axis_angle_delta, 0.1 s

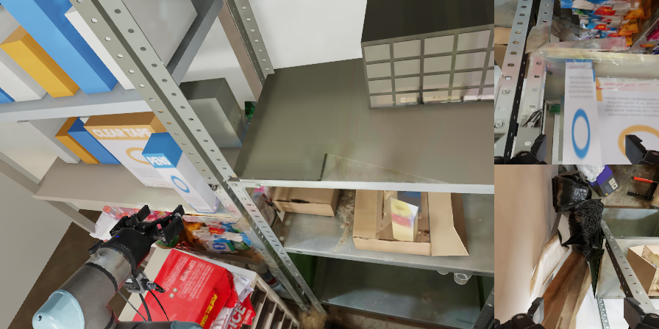R 372 -360 428, 47 1 -88, -1 100 1, 87. L 422 490 380, 90 6 -44, -6 100 1, 87. Camera 140 -3 929, 54 43 -73, 24 -90 -35

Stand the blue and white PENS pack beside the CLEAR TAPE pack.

done
